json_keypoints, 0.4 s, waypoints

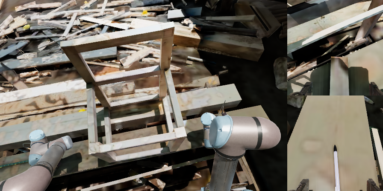R 450 -489 708, 8 -53 -85, -99 -10 -3, 88. L 386 679 740, -31 18 -93, 40 92 4, 87. Camera 9 -16 1977, 54 2 -84, -14 -98 -11
{"right": {"points": [441.1, -425.5, 809.9, 504.0, -483.5, 710.0, 397.0, -493.9, 706.6]}, "left": {"points": [423.3, 658.1, 852.0, 407.3, 728.6, 742.2, 364.3, 630.4, 737.9]}}

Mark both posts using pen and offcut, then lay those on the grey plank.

{"right": {"points": [438.7, -432.8, 774.1, 505.7, -499.3, 682.6, 399.5, -516.2, 680.3]}, "left": {"points": [413.1, 664.1, 820.8, 385.8, 739.3, 716.6, 342.5, 641.2, 712.4]}}
